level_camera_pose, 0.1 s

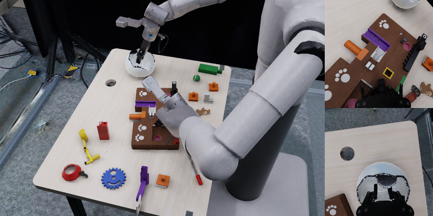R -98 903 1168, -31 94 13, 37 -1 93, 26. L 8 942 843, -17 81 56, 77 -24 59, 0. Camera 984, 0 72 69, 100 0 0
R476726542469594513537499593026 L502735461483581556577476559000

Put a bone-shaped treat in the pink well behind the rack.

R475730542469594513537499593025 L502736460483582555577476559000
